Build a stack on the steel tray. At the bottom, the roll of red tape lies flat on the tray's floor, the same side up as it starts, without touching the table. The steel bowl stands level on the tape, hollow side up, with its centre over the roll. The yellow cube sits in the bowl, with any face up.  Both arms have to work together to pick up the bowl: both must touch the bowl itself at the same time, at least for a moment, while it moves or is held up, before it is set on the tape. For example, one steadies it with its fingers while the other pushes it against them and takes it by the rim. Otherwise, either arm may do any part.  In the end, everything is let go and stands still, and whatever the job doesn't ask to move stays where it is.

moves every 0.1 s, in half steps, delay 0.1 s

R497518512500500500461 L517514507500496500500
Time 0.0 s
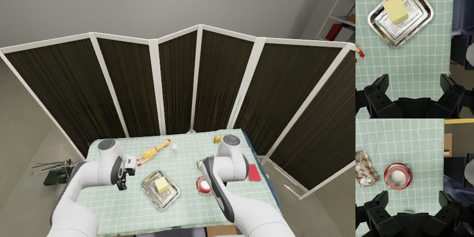C545 R558716349502600498502498400085e560630232 L430718345501600498506498400085e436630229

R492534525500498500461 L535528517500490500500
R487556541500498500462 L558544527500484500500
R482576549498496502477 L576562532498480500500
R480582547496496502492 L576566530498480498500
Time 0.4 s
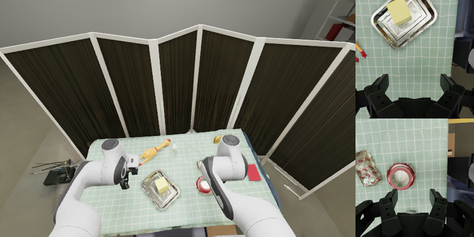C545 R558718352502600501502500400050e560629235 L434719348500600500510500401085e436629231

R478586548 L576570532496480498500
R476586552 L576570532496478498500
R473586554498496502500 L577572535498478498500
R476566542 L562558527498482498500
